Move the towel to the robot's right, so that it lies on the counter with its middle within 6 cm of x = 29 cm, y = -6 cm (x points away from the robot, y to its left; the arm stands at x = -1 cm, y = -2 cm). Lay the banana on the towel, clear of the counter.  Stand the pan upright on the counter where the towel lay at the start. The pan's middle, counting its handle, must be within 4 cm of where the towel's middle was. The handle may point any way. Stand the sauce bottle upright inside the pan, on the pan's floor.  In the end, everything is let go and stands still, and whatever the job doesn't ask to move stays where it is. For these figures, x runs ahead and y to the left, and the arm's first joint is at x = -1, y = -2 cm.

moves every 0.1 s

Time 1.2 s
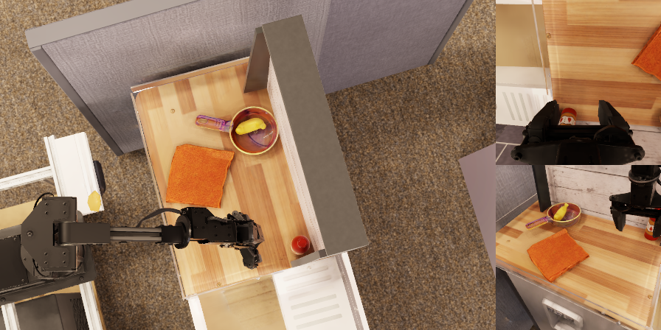C582 R505854265526597498474509596050

R494503508500501502487
R491502514500502501487
R484505523501503503493
R480507528501503504500
R483505524500502503500
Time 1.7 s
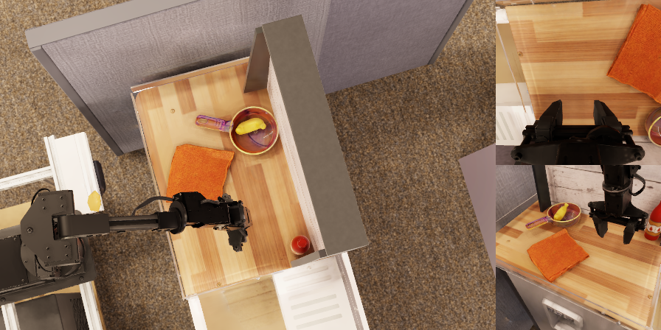C582 R499859274518598498481505598038

R483505524500501503500
R482506526501502503500
R482505524501502503500
R483506524501502503500
R484506523501502503500
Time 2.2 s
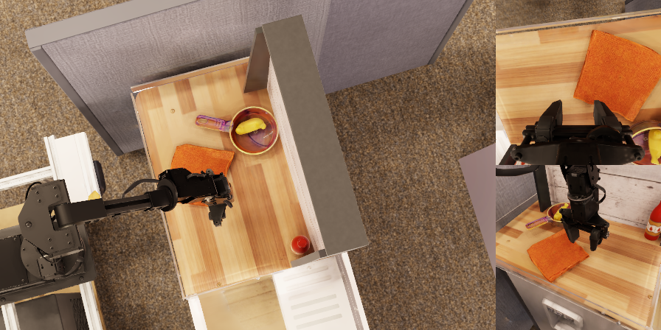C582 R490863285510599499487503599038

R485506521501501503500
R492502513
R494501510501501500500
R494503510501502501500
R494504511501501501500
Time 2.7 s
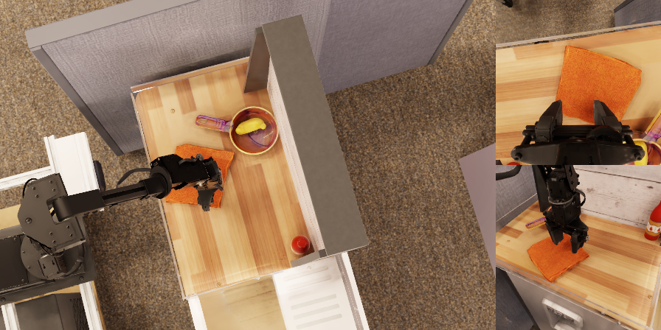C582 R485865292506600500489501599038

R495503509
R496502507500501500500
R497503506
R498504506501500500500
R499504505
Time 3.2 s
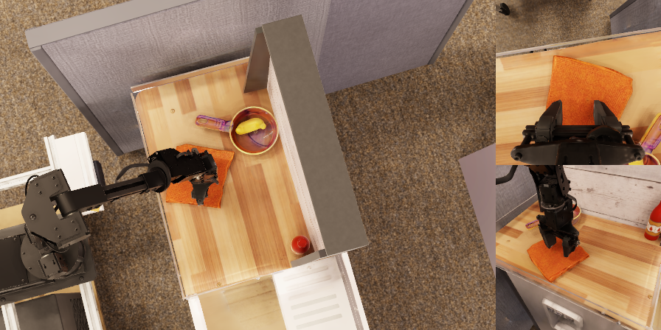C582 R482868294503600500491501600038

R500504505500500499500
R500501503
R501499502
R503498501
R503498501
R502498501
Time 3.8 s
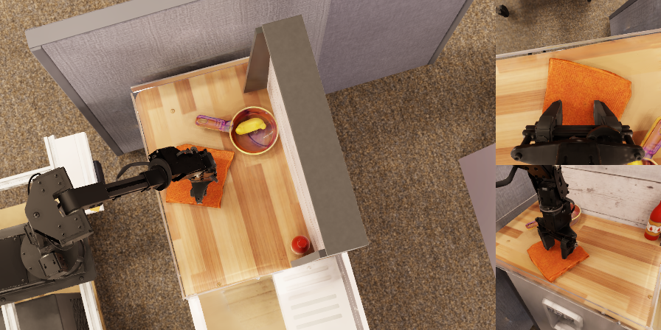C582 R482869295502600500491501600038

R502498501
R502498501
hold
hold
R501502501
R501505500
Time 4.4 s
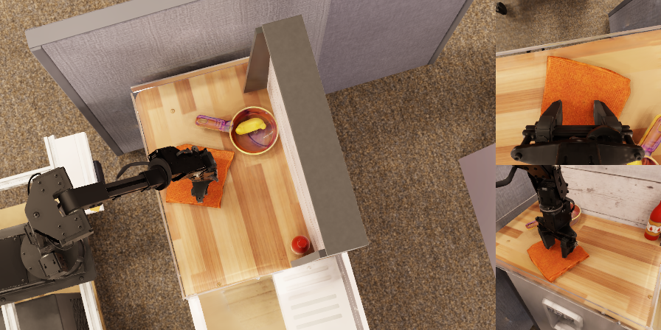C582 R483869295504600500491500600038

R499507500
R499509499
R499510499
R499507499
R499508499
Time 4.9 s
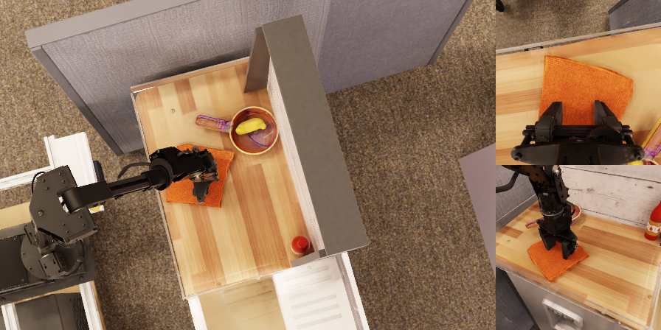C582 R483871296505600501491500600038

R498511499
R500500500500500500500
R500500500
R499503500
R498503499
R504503490500495500500
R510503480500491500500
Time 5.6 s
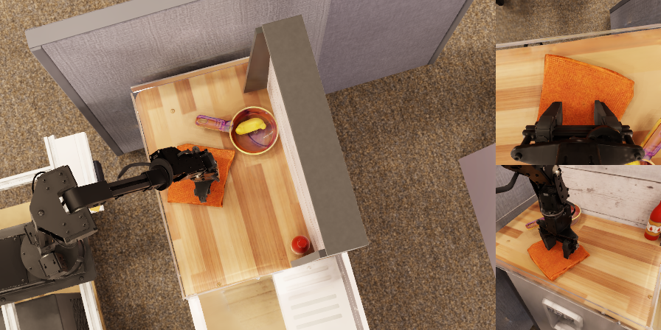C582 R484871295507600502484499599038

R515503471499489501500
R518504462499490501500
R513504472499496502500
R512503473499496502500
R513504471500491502500
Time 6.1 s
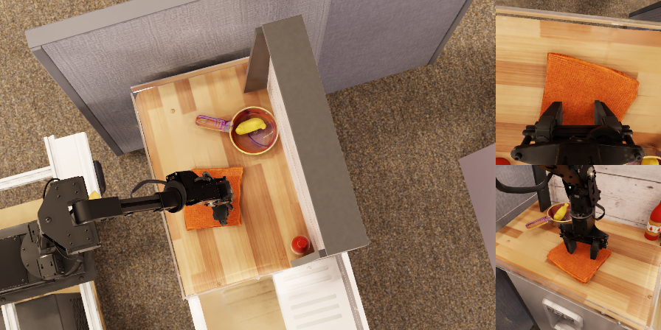C582 R491871284508600503465500594038

R510504472500495502500
R508504475500497502500
R507504479499496502500
R506503481499497502500
R504504484500497503500
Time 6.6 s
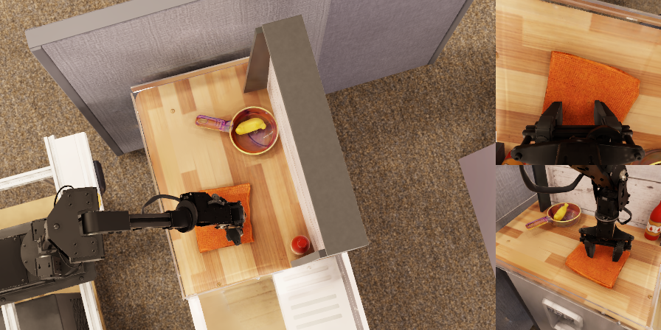C582 R496871275508600504456500590038

R503504486500498503500
R503504487500499502500
R502504488500499502500
R501504488500499502500
R502504488500498502500
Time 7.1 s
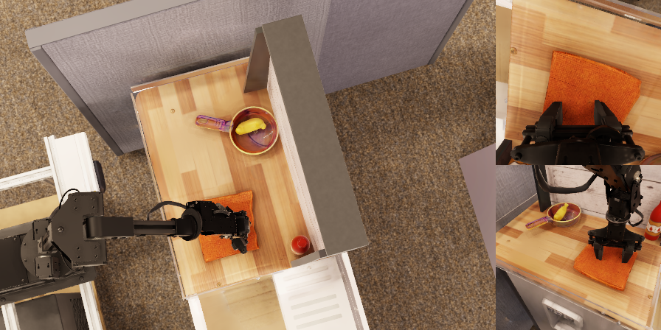C582 R498871272508600504451501587038

R501504490
R499504492
R499504494
R498504495
R498504495
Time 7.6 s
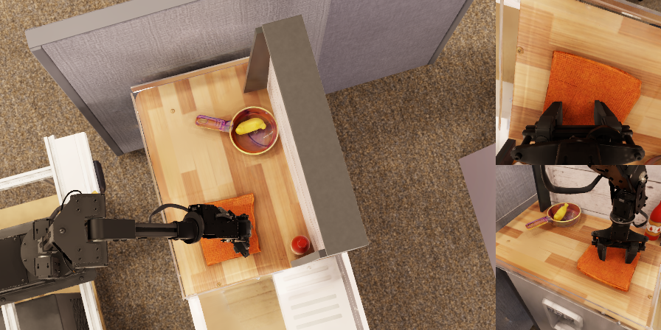C582 R498871270508600504451500587038

R499503495
R499502496
R498503498
R499502499
hold
R499502499
hold
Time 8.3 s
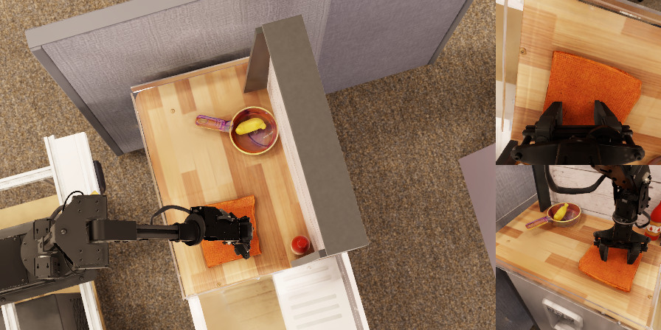C582 R498871270507600504451500587038

R499489502
R500477504500501501500
R505470522499503500500
R510465541499505497500
R513469548500502495500
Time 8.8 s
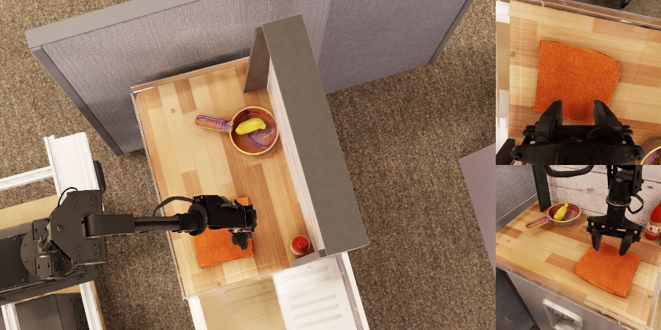C582 R498865276499600503460497592038

R509478548500499496500
R507483544500500497500
R505487529500499497500
R504490529500499497500
R505490536500502498500
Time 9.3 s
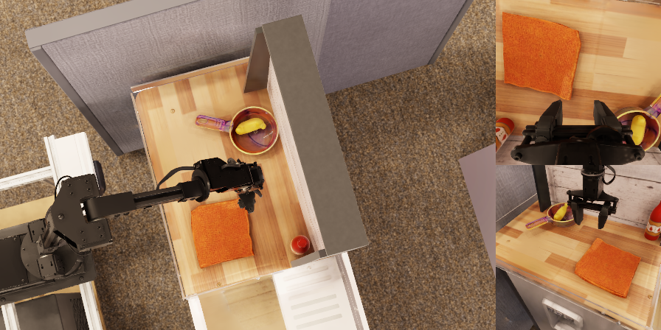C582 R502860291501600502464498593038

R506489543500501497500
R503491531500498497500
R502492531500499498500
R504491536500502498500
R504492539
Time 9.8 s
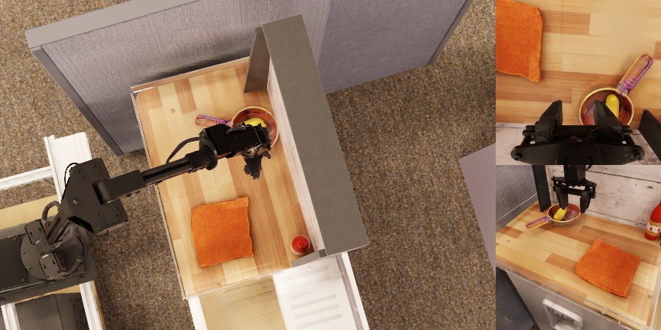C582 R504858305501600501469499595038

R501493529501499498500
R501496525
R502497523500501498500
R500498522
R500497521
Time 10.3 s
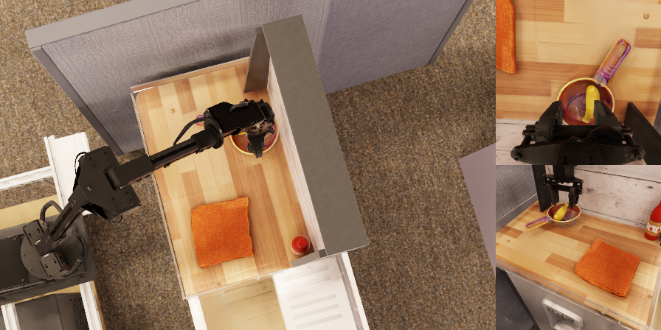C582 R506860314500600501470500596038

R499496517501499498500
R499497512
R499499509
R499500507
R499500507
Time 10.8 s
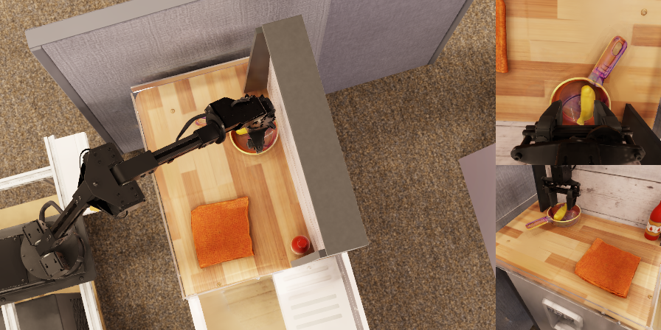C582 R506862316500600500470500596038

R499499508501499497500
R499496508501499497500
R499494508502499497500
R499494508501499497500
R499494508
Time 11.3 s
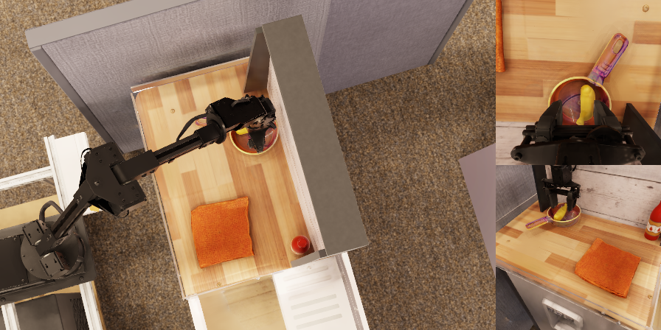C582 R506863316500600500471500596038

R499494507
R499493507501499497500
R499494506
R500496503
R500498501
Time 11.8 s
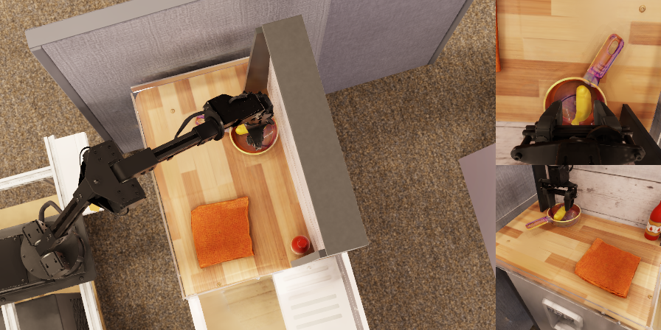C582 R505863318501600500470500595038

R500498500
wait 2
R501507502
R501514503
R500513503
R498513501
R498514500
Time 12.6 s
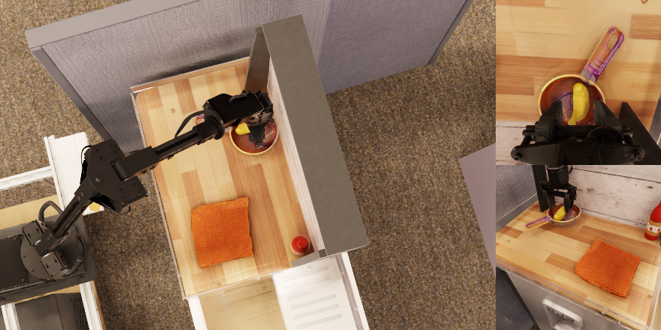C582 R506866319504600502470500595038

R499512499
R499509500
R498509500
R499510500
R499511499
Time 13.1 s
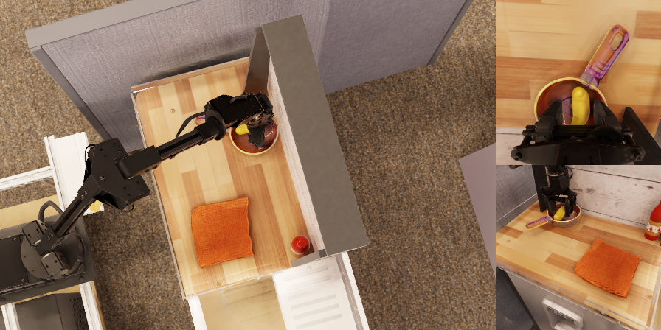C582 R506869319504600502470500596038

R498510499
R499506500
R499504500
R499504500
R499503500
R499503499
R499503500
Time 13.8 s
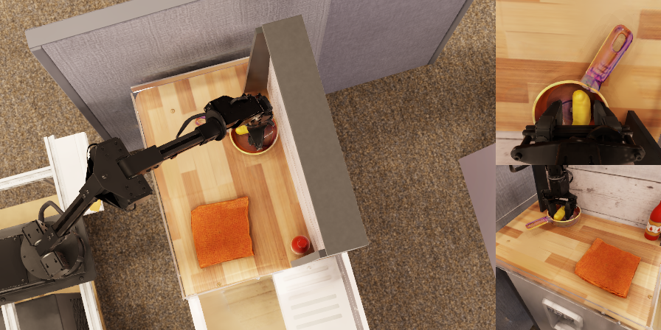C582 R506871319504600501470500596038

R499502499
hold
hold
R500500500501500500462
R500501500501500501462
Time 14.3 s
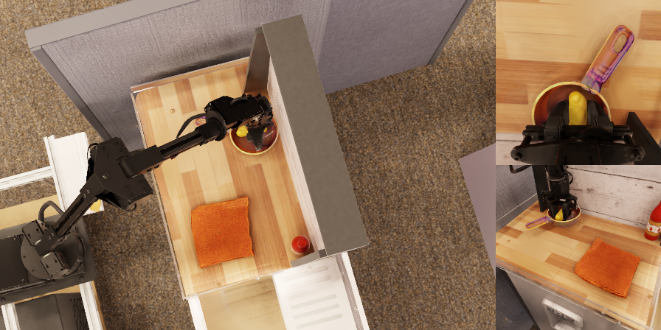C582 R506871319503600501470500596022

R500500500500500500477
R500500500500500500480
R500500501501500500481
R500500500500500500481
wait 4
R500487500
R500475500
R498462491501503500490
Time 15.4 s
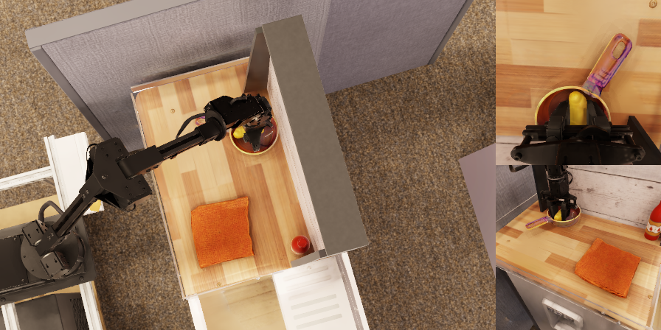C582 R504869318500600499470501595020

R498450484501505499490
R496462474501506498490
R495482464501507498490
R493492459500507500490
R497494474501505499490
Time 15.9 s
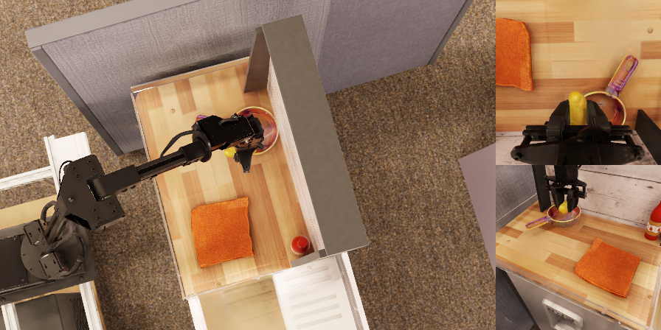C582 R501857306500600500478500598020

R498494475501505498490
R494496468500505499490
R493496461500506499490
R498495474501505498490
R497497474501505499490
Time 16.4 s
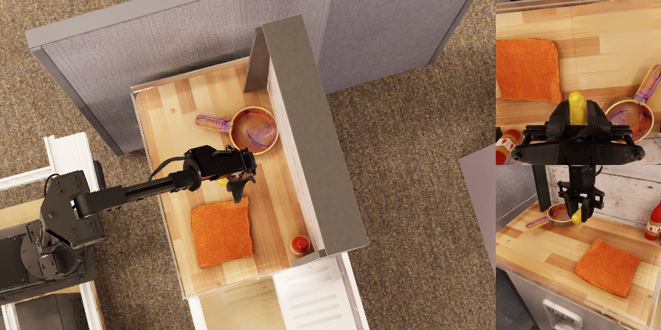C582 R498856293501600500485500599020

R494500468500505499490
R492501461500507499490
R497498473500505499490
R497505477500505499490
R495513476500504499490
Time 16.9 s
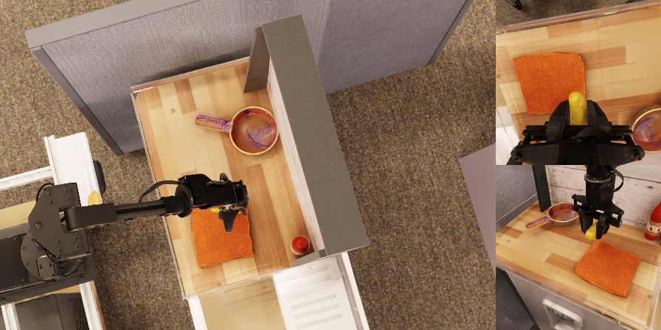C582 R494859280501600500492500600020

R494514475500505499490
R497508482500504499490
R499508489500503500490
R501511493500503499490
R500512494
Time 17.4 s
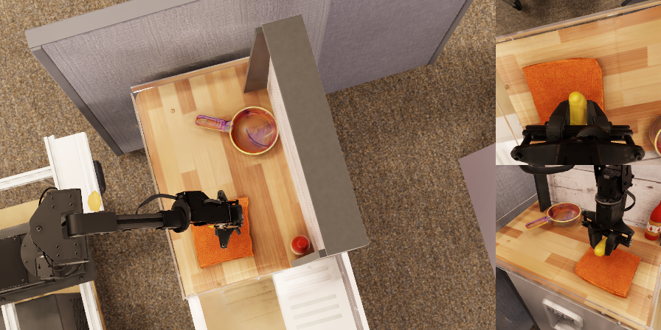C582 R494863275504600501497500600020

R499511495500502501490
R499509495
R500508496
R500508497
R500508497
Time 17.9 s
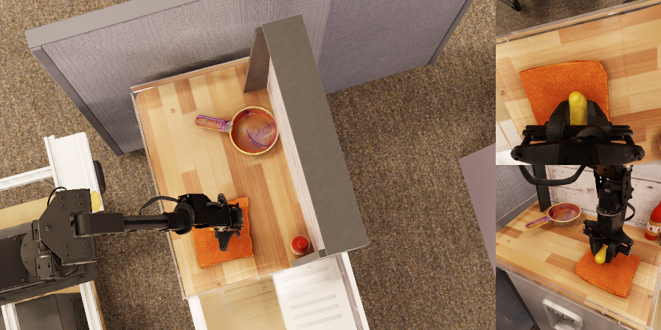C582 R493868274503600500498500600020

R499508497
R500504497
R500501497
R500500497
R500500497
R500500497
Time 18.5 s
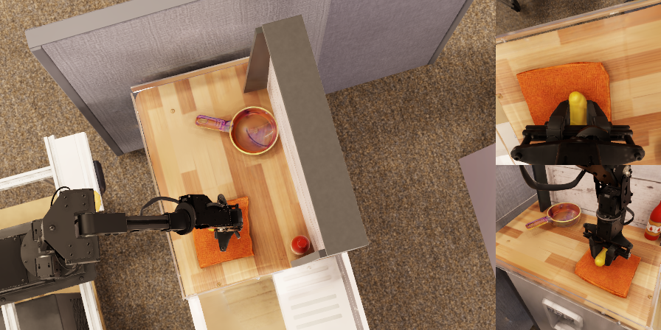C582 R493870274503600500498500600020

R501500498
hold
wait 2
R500500500500501500518
R500500500500501499518
R500500499500501499514
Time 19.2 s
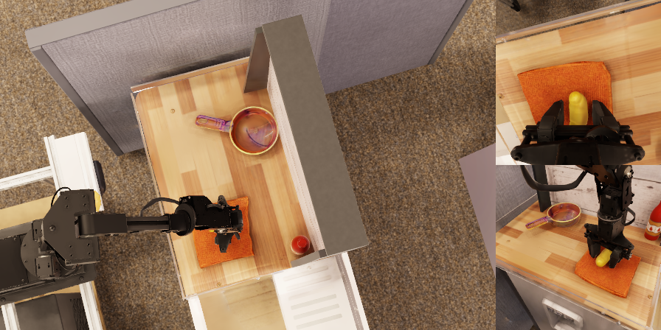C582 R493870273503600500498500600035

hold
hold
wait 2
R500489500
R500478501
R501464505500501500500
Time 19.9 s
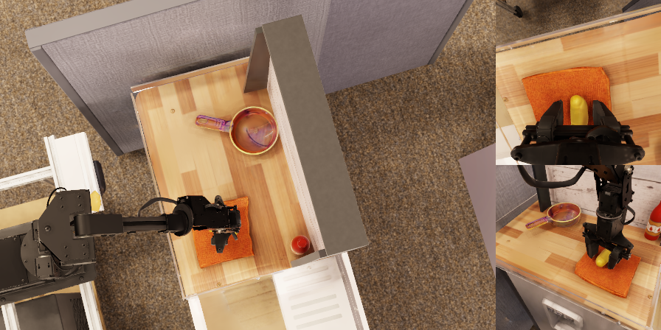C582 R491867273500600500499500600036

R502453509500503499500
R503465522501504497500
R502482534501503498500
R499491538500501500500
R498495539500501500500
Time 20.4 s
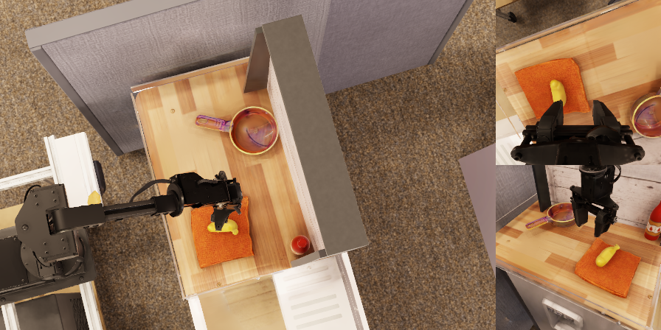C582 R493854283503600500509500600036

R498497540500501500500
R497500538500501500500
R496500539500501500500
R496500541500502501500
R496500540500501501500
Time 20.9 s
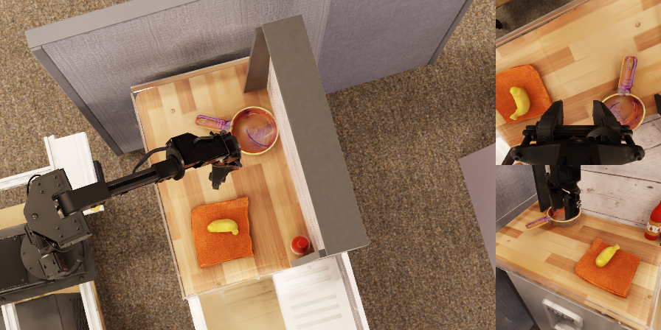C582 R493853301504600500517499599036

R496502539499501501500
R496503537499502501500
R496504533
R496503522500499501500
R496507515500500500500
